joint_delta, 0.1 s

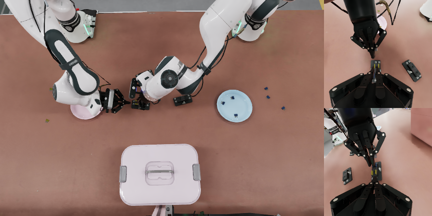R joints 7 30 16 -121 66 138 -112, 478 -180 54, -15 71 -69, 95 -10 -31, 1. L joints -38 52 -15 -79 -18 142 62, 475 -117 75, -13 -45 -89, -99 11 9, 10. Camera 869 28 1034, -35 -3 -94, -1 100 -2

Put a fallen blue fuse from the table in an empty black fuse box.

R502481509490498506483518 L507476498475495500495502
